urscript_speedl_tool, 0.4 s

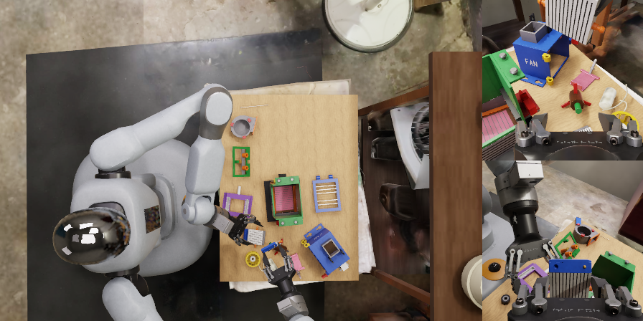R 141 1714 -276, -28 59 76, 83 -24 50, 54. L 101 1851 -249, 67 65 -36, -49 3 -87, 70. Camera 1992, 2 100 1, 100 -2 0

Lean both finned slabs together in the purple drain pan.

speedl(in_tool([-0.001, 0.000, -0.001, 0.00, 0.00, 0.00]), a=5) # right
rq_move(223) # right
speedl(in_tool([0.082, -0.034, -0.087, -0.34, 0.42, 0.40]), a=5) # left
rq_move(79) # left
